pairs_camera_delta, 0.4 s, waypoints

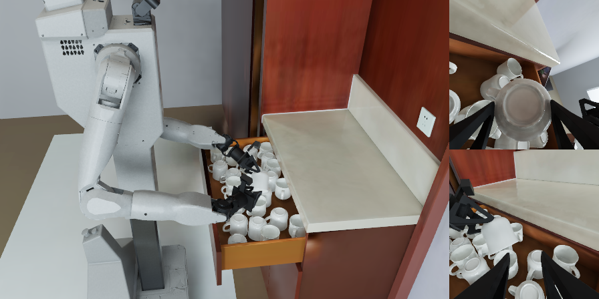R 124 166 1678, 64 -28 71, 75 42 -51, 40. L 147 100 1843, 71 62 -32, -19 -27 -94, 68. Base. Camera 1342, 0 -83 -56

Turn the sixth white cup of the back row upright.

R: position x=-12 y=-6 z=+13 rotation rx=+5.9 ry=-7.7 rz=-17.0 grip=+1 | L: position x=-21 y=-23 z=-9 rotation rx=-25.5 ry=-5.6 rz=+8.1 grip=-41 | base forward=+0 left=+0 turn_left=+0.0
